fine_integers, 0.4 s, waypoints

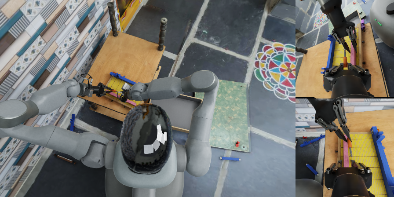R 388 208 399, 18 49 -85, 94 -35 0, 30. L 418 266 440, 35 -58 -73, -81 20 -55, 13. Camera -41 0 1533, 36 2 -93, 9 -100 2
38835,20841,39913,-22631,-15773,-6325,3004,41822,26571,44022,16086,-24079,11384,1264

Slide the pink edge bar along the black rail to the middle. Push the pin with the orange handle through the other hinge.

38430,19654,41973,-22660,-15758,-6301,3156,41817,26566,44032,16078,-24087,11365,0
